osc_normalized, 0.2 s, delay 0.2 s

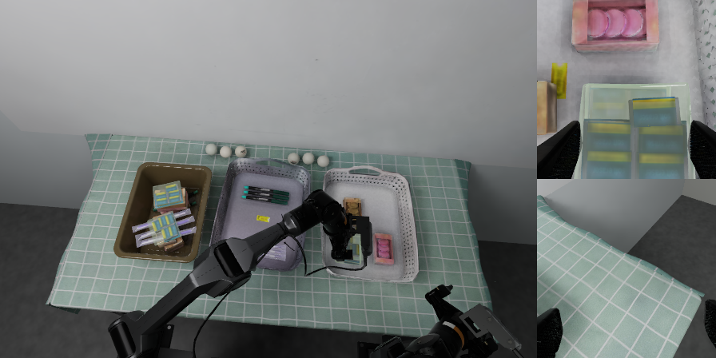R 118 -445 183, 51 -64 -57, -78 -62 -1, 100. L 291 -215 73, -4 -50 -87, -100 6 1, 75. Camera -30 0 980, 49 2 -87, 8 -100 2

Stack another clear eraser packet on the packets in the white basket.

[0.000, 0.000, 0.000, 0.000, 0.000, 0.000, -1.00, 0.004, 0.003, -0.033, 0.004, -0.002, -0.005, -0.25]
